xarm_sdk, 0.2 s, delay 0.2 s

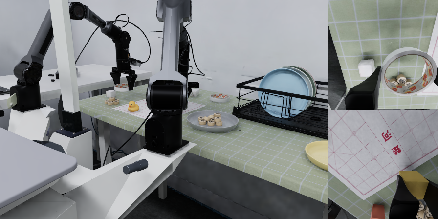R 382 -105 47, 1 0 -100, 70 -72 0, 31. L 422 227 64, 1 0 -100, -16 -99 0, 91. Camera -567 -676 372, 79 54 -30, 57 -82 0
right.set_servo_cartesian([382.2, -105.4, 47.2, 179.7, -0.7, 44.0])
right.set_gripper_position(266)
left.set_servo_cartesian([421.7, 227.1, 64.1, 179.9, -0.7, -9.4])
left.set_gripper_position(771)

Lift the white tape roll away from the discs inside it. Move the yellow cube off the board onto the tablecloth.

right.set_servo_cartesian([433.0, -148.3, 47.8, 180.2, -0.2, 30.9])
right.set_gripper_position(208)
left.set_servo_cartesian([468.7, 230.2, 50.0, 180.0, -0.4, -9.5])
left.set_gripper_position(678)
